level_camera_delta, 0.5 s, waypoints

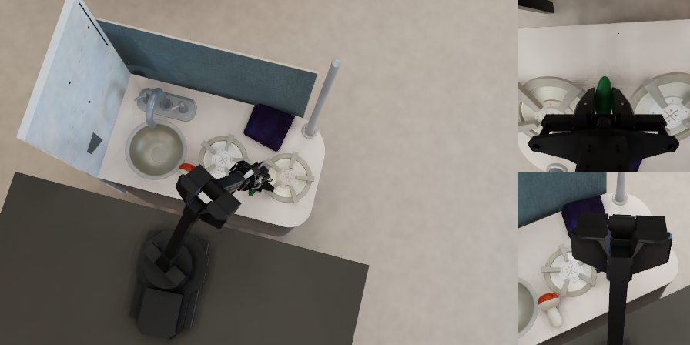R -2 1250 190, 0 100 1, -95 0 30, 19. Camera 1296, 1 98 18, 100 -1 0

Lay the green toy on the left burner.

R497492502499497500490
